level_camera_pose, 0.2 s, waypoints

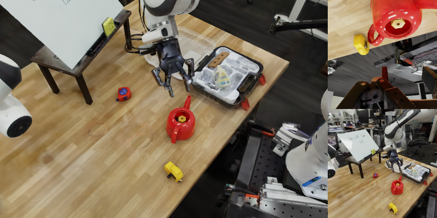R 51 618 514, 27 70 -66, 92 0 38, 50. Camera 807, 0 81 58, 100 0 0
R513655378527570434592500538050

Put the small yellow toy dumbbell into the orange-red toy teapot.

R513655379527570434592500538050
